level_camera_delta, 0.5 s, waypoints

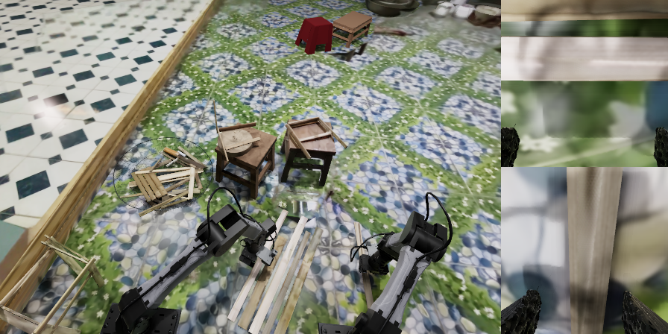R 557 1102 344, -1 100 -2, 99 1 -12, 56. L 45 1089 403, -1 100 0, -47 0 -88, 89. Camera 843, 3 76 65, 100 -3 0

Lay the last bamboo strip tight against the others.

R504521506503501498499 L500500500500500500501
